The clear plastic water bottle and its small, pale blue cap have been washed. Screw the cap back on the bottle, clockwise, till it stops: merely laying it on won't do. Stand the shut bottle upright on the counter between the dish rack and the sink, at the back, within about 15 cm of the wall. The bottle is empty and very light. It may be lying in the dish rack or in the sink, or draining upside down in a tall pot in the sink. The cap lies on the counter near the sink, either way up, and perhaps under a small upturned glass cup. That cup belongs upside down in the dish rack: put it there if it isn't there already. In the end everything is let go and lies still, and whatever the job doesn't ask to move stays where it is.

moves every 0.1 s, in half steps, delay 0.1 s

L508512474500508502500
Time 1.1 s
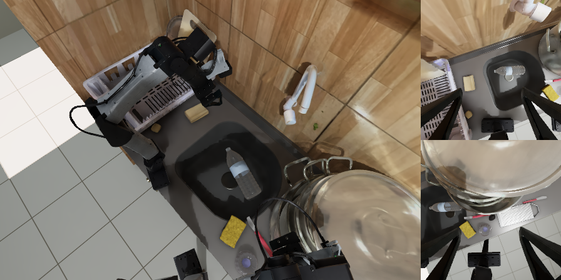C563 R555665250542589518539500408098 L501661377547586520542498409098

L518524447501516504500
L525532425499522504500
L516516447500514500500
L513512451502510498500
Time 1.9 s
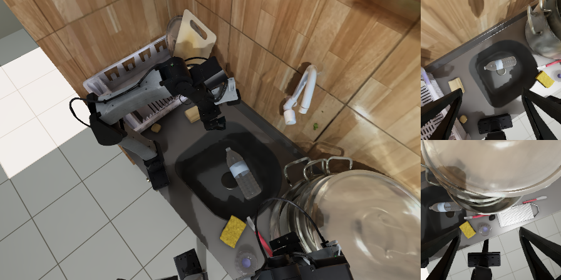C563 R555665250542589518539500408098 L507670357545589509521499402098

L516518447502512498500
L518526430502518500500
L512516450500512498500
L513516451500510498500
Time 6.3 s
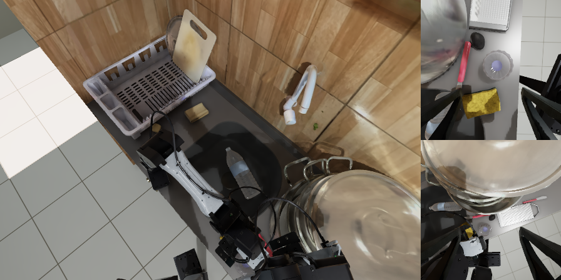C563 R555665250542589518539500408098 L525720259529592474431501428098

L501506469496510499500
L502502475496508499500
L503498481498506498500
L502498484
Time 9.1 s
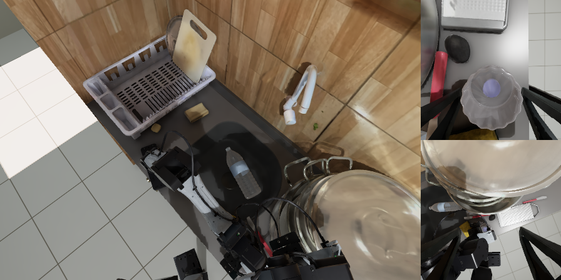C563 R555665250542589518539500408098 L530737250527592472427501431098

L505502495
L504500497
L504500497
hold
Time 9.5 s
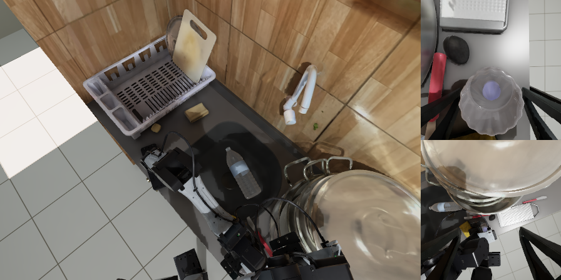C563 R555665250542589518539500408098 L530738249528592471427501432098

hold
L502500500498498500495
L502500500500498500495
L500502500500498500492
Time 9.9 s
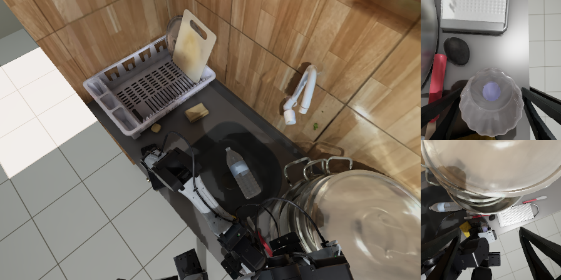C563 R555665250542589518539500408098 L530737249528591471427501432095

L500502502500498500492
L500500502500498500492
L500500502500498500492
L498500502500500500492
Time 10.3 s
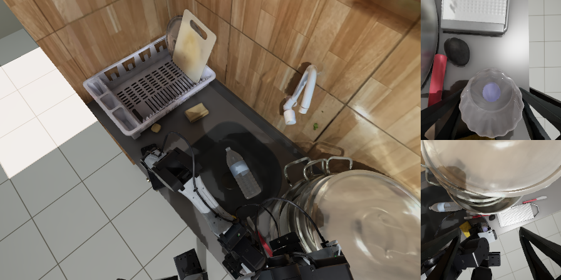C563 R555665250542589518539500408098 L530737249528591471428500431084

L498502502500500500492
L498502502500500500492
L498502502500500502492
L498502502500500502495
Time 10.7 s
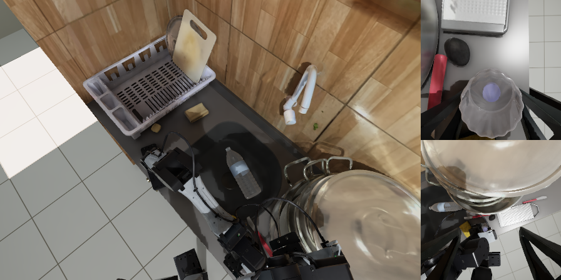C563 R555665250542589518539500408098 L530737248528591471428500431077

L498502502500500502495
L499472504500500502506
L499442504
L497440505
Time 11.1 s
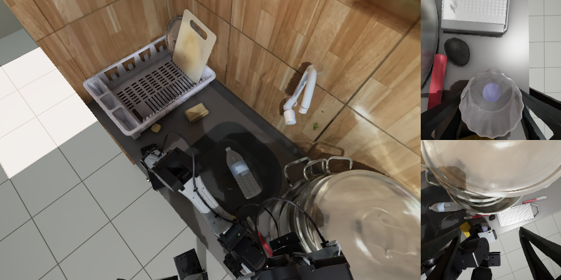C563 R555665250542589518539500408098 L530737249528592471428500431077

L495420521500492500500
L492406538498486500500
L493408535498488498500
L490412550495482497500
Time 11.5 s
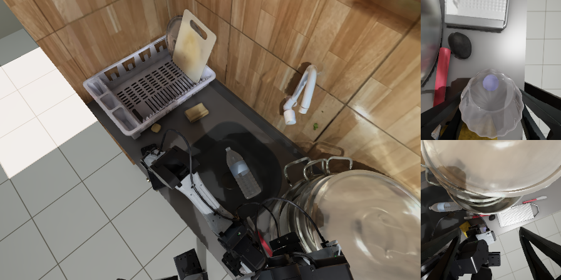C563 R555665250542589518539500408098 L528732251525593474429499429077

L485430571498476500500
L479444584501472504500
L480446590503470504500
L478446591502468502500
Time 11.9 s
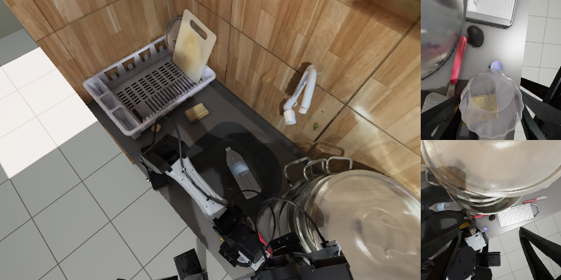C563 R555665250542589518539500408098 L525725259526594476436497423077

L474450595502468502500
L480456578500474500500
L480460578500472500500
L478462582502472500500
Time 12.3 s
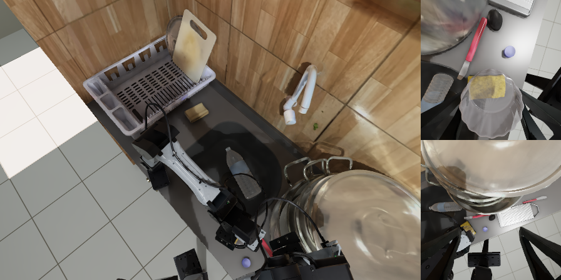C563 R555665250542589518539500408098 L521720271526594480448496415077

L472462593502468500500
L478462578502474498500
L478462578502474498500
L476464581502472500500
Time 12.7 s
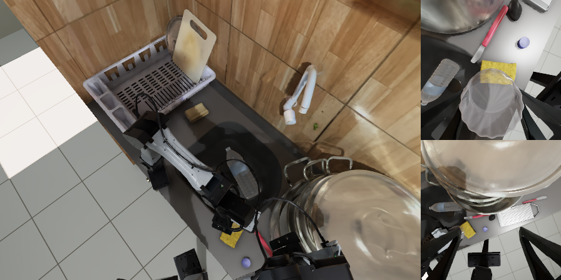C563 R555665250542589518539500408098 L518717283527595484459496409077

L468468594502470502500
L474470579504474499500
L472470579504474499500
L470470582504474499500
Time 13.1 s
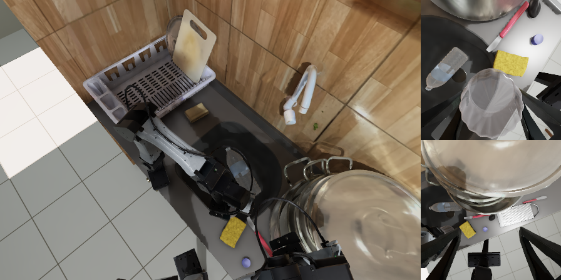C563 R555665250542589518539500408098 L514714294528595488472496404077

L464472597504470501500
L470472582504474499500
L468474578504474499500
L466476582504474501500
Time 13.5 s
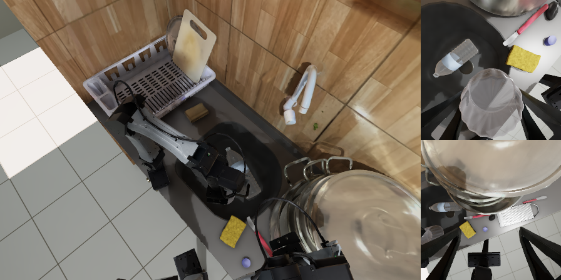C563 R555665250542589518539500408098 L511711305529595491485496401077

L460476595504470501500
L466476578504476501500
R488516500496492501500 L463478575504476501500
R475530498492482503500 L460480579505474503500
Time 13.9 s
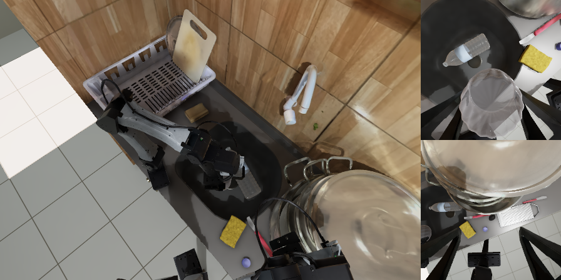C563 R555665250542589518539500408098 L508708317530595495499496400077

R465542495490474504500 L454480592505470503500
R469528497492476499500 L459482575505476503500
R472526500491474497495 L456482572505478503500
R472528504491470497495 L455484574505478503500
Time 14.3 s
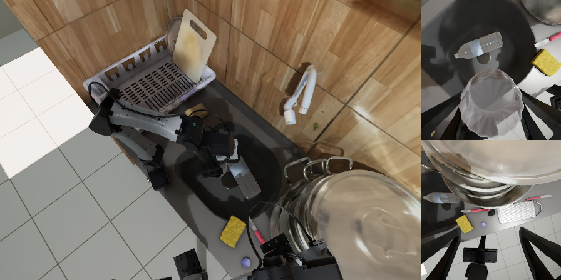C563 R550672249537591517547498412097 L504706329530596500514496401077

R468538503490468502494 L449482587505474503500
R474530502494472501500 L454482568505480503500
R476530504494472501493 L453484562505482503500
R475532506494470499495 L449486565505482505500
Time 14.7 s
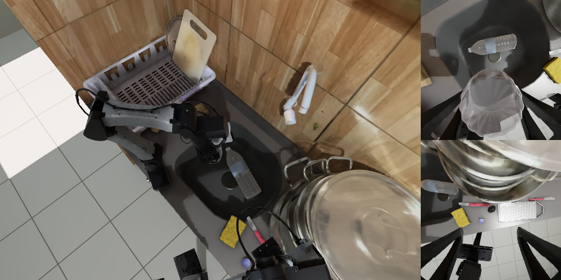C563 R546677248533593517556495417091 L500703340529595505529497404077

R471542507492466501500 L445482577505476503500
R475530506494472501500 L453484562505482503500
R477530508494470501495 L452484556505484503500
R477534508492468501495 L452482558503484504500
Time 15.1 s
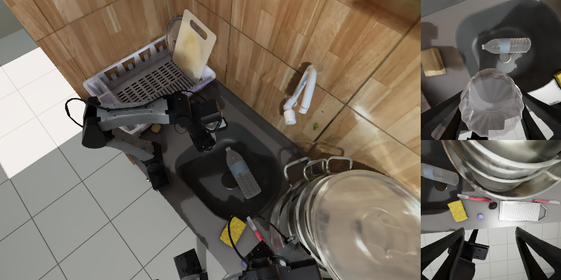C563 R542684248529594516567493426085 L493702353526596511544498410077

R471546507490466504500 L446478571504478501500
R477534506492472503500 L456478555504484501500
R478534503492472503500 L459474551506486499500
R480538501490470502500 L460470557506484499500
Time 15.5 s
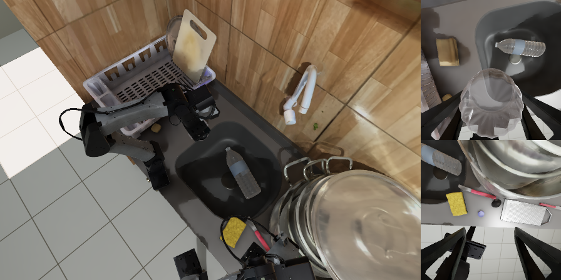C563 R539691249524596516576492435082 L487701363522596515557500418077

R472550500488466504500 L454468570506478497500
R476538502490472504500 L462470554506484499500
R480538501490472504495 L462474553506486499500
R482540501490472504495 L460478555504486501500
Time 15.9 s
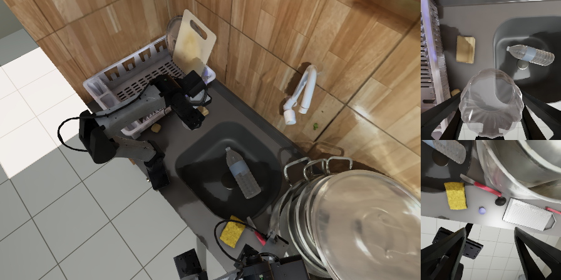C563 R536698249519597515584492446080 L480699374520596520568501427077

R478552499489468506494 L452476568504480501500
R482540499490474504500 L462476554504486501500
R484538498490472504493 L464476552506486499500
R486540500490470504495 L460476557506484499500
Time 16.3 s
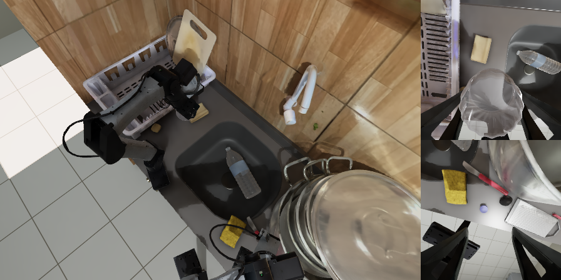C563 R534705249514598512590492457073 L474698384515596522577503436077

R482550501489468506500 L454476568508480497500
R484542500491472505500 L464478558508486499500
R488542500491472505500 L466478558510486496500
R492544501489472508500 L463476562510484496500
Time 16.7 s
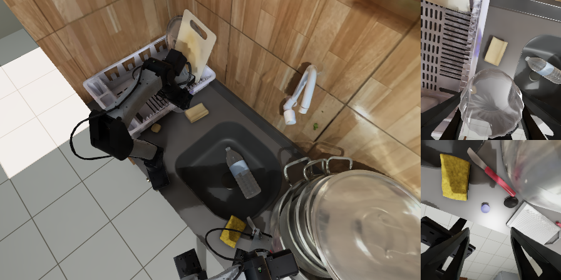C563 R532711249512599510595492469069 L466697393512596524585503447077

R490552502487468510500 L455474576510480496500
R488544502489474510500 L463474562510484498500
R492542501489474508495 L465476562512486498500
R492542503489472508495 L461476565512484496500
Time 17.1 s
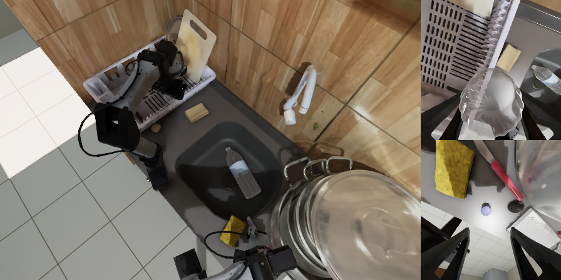C563 R532718249508599506598493481068 L460696403509596526591503458077

R492550503487468510494 L451476576512478496500
R490540502489472510500 L459478565512482498500
R492524499493482505500 L461480565514484498500
R492510499496488503500 L458480567514482498500
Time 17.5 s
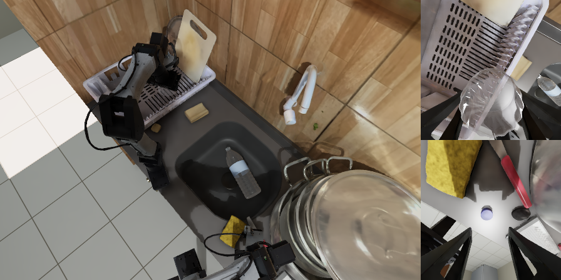C563 R532725250505600502600496493061 L453696413506596529595503469077

R490506498497492505500 L447478579514476498500
R485504496497494507500 L458478567514480498500
R483504497497494507500 L458480567514480498500
R483504497497496507500 L454482568514478496500
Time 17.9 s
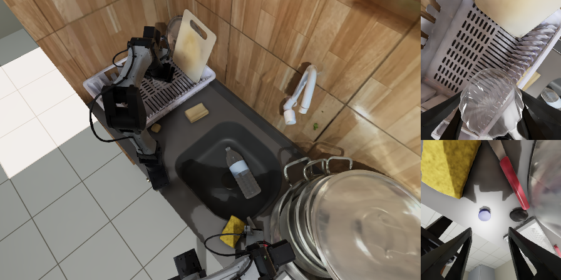C563 R533725250506600502600494495061 L446697423503595532598503480077

R483504497497496507500 L447482577514472496500
R485504496497498507500 L456484566514476496500
R489502496 L463482558514480498500
R491502497 L468480552512482498500
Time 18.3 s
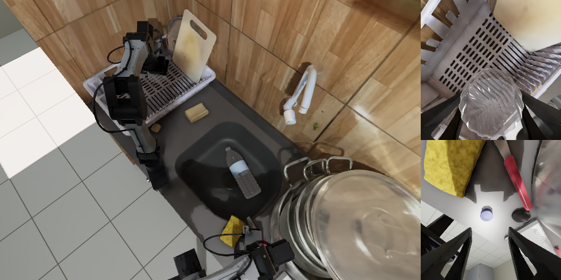C563 R532725250504600501600496497061 L439698432501594534600502492077

R496502499 L465480550512484498500
L468482543512484498500
L473482535510486500500
L476480530510488500500
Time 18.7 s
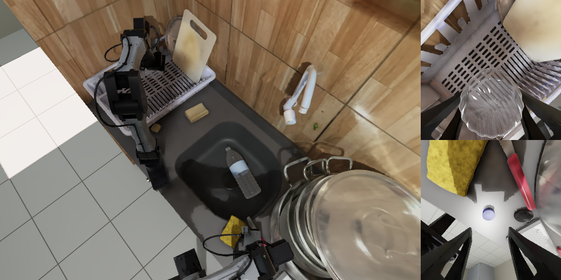C563 R531726250503600501600497497061 L435698438499593536600501499077

L478480530510490500500
L478480528510490500500
L478480526510492500500
L478480526510492500500
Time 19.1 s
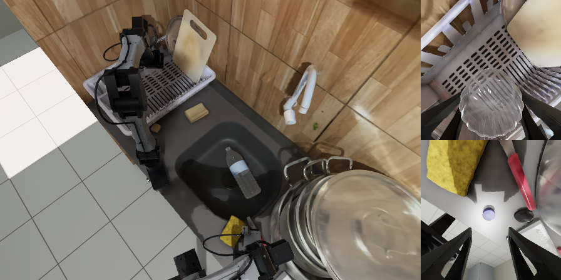C563 R531726250503600501600497497061 L433699441499593537600500503077

L481480523508492501500
L485480519508494501500
L488480516509496503500
L490478512509498503500
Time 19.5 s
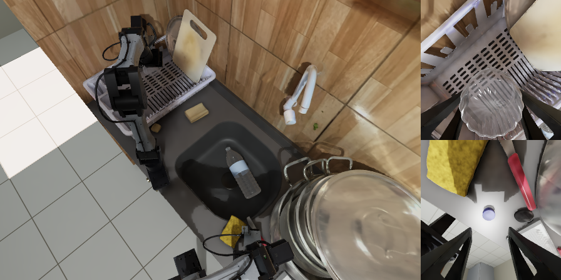C563 R531726250503600501600497497061 L432699442498593537600499506077

L489480510507498503500
L491480509506498501500
L491480509506498501500
L493486505
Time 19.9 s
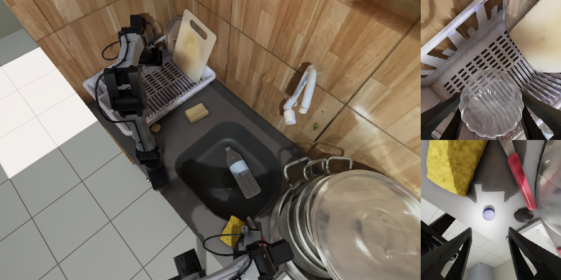C563 R531726250503600501600497497061 L431697443498592539600500506077

L496494503
hold
hold
R500510500500500500495 L496528503
R500522500500500500495 L495556505
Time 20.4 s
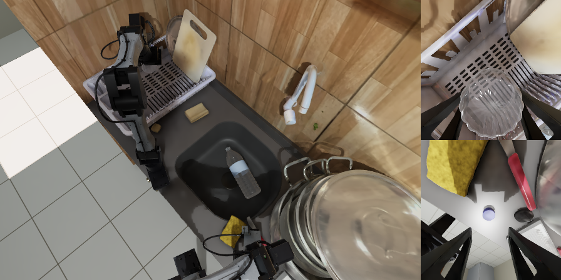C563 R531726250503600501600497497060 L431697444498592540600500507077

R498532500 L493584505
R500532500502500498493 L492598503
R505530503501500496495 L492598511
R509526503 L492596515
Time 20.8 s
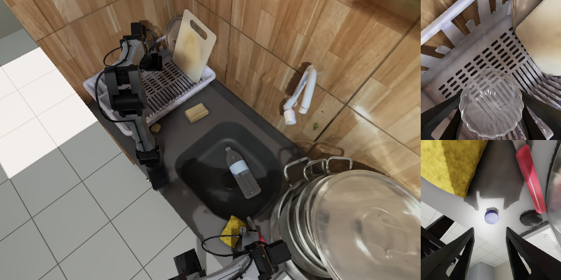C563 R529730250501600500600499498052 L430707444497592539600500508077

R509528505501500496495 L492596515
R509526503501500496495 L494586513
R507522503 L496576511
R509514503 L497554509
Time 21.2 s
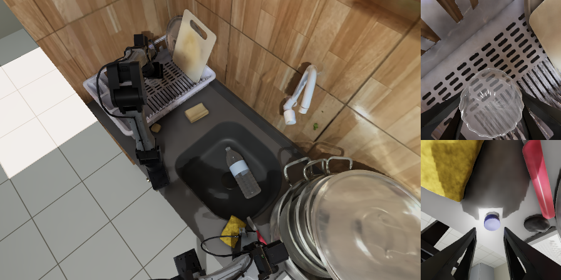C563 R529735250502600500600498498047 L428721446497592539600500509077

R507514503 L499548504
R507516503 L500544500
R502518502 L501548496
R504514501 L501548492
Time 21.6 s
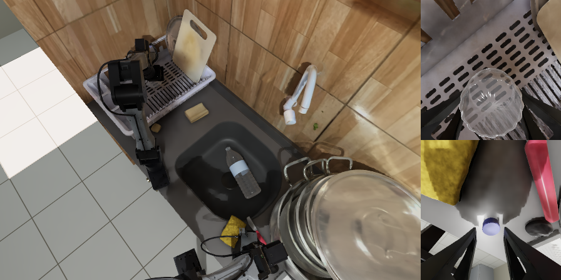C563 R530737250502600500600498498047 L427726448496591542600500509077

R504510501 L500540490
R504508501 L502536490
R502510500 L502536488
R502512500 L504542487494504501500
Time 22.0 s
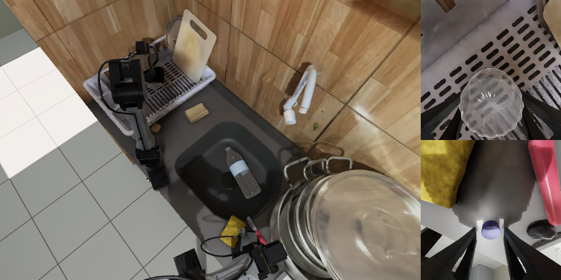C563 R530739250503600500600497498047 L427729448496590542600500509077

R502512500 L504544485494504501500
R504508499 L504538485494504499500
R504506499 L504530485494504499500
R502506500 L504524485494504499500
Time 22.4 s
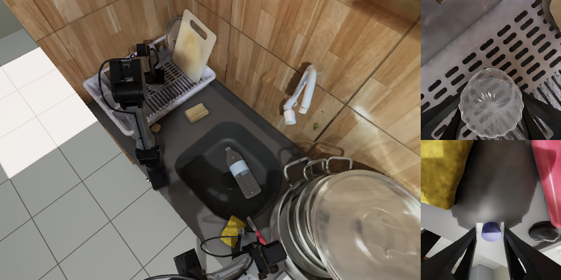C563 R530739250503600500600497498047 L427731448496591542600500509077

R502506500 L504522485494504501500
R502506500 L504522485494504501500
R502506500 L504522485494504501500
R502506500 L504522485494502499500
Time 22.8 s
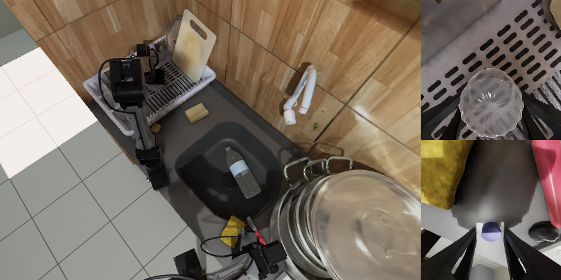C563 R530739250503600500600497498047 L427732448496591542600500508077

R502506500 L504518487
R502506500 L504518487
R502506500 L504518485494500499500
R504506499 L504518485494500499500
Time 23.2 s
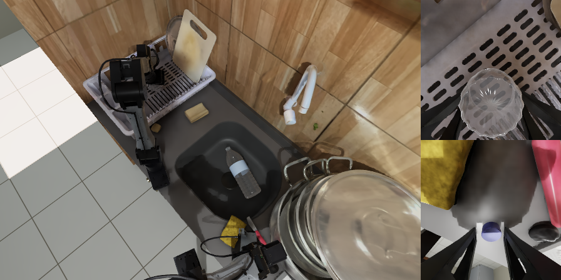C563 R530739250503600500600497498047 L427732448496590543600501508077

R504506499 L504516485494502499500
R502506500 L503516483492500499500
R502506500 L503518483492500499500
R502504500502502500495 L503518483492500499500
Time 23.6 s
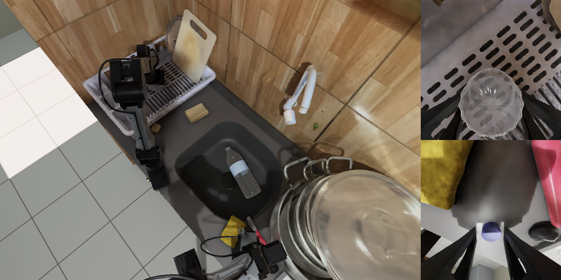C563 R530739250503600500600497498047 L427732449496590544600501508077

R502500500502502500495 L503518483492500499500
R504500501502500500489 L503518483492500499523
R504500501502500498489 L503518483492500499523
R504500501502502498489 L504512485492500499514
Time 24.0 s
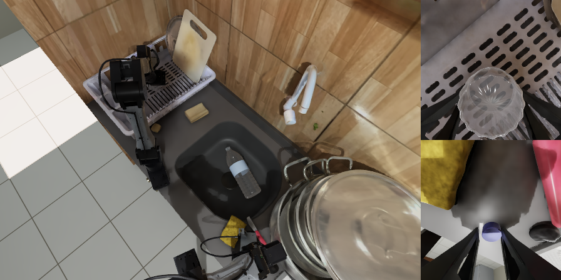C563 R530739250503600500600497498036 L427733448496590543600500508091

R504500499502502500489 L503500493
R502500500500502500489 L503500493
R502500500500502500489 L501500494
R502500500500500500494 L501500494
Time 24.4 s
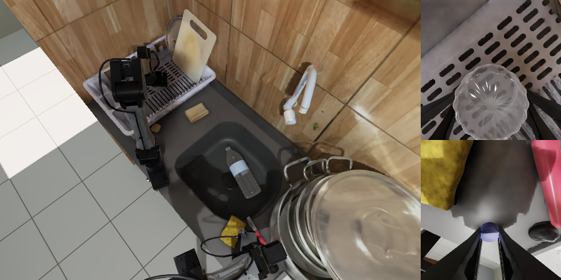C563 R530739250503600501600497498029 L427734447497591542600500508098

R502500500500500500494 L501498496
R503468504502498500494 L502462490
R501438508504496497504 L503424483
R499416522507488495500 L514394476
